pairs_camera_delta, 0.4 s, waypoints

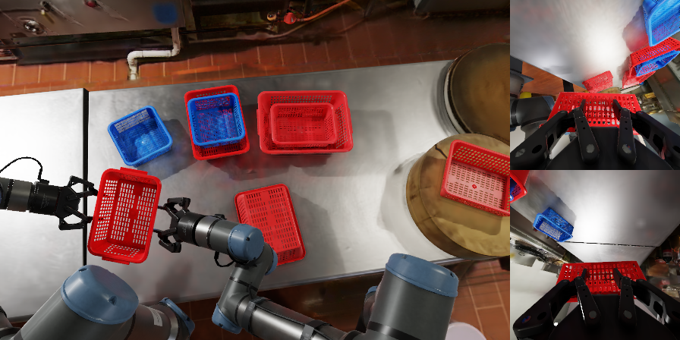R -259 130 1018, -81 -10 58, -18 98 -8, 56. L -405 100 1022, 83 20 53, 19 -98 8, 56. Camera 1255, 4 -34 -94

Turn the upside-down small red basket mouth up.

R: position x=-1 y=-4 z=-2 rotation rx=-15.4 ry=+1.9 rz=-0.3 grip=+1 | L: position x=+3 y=-3 z=-2 rotation rx=-13.7 ry=-8.3 rz=+1.8 grip=-1
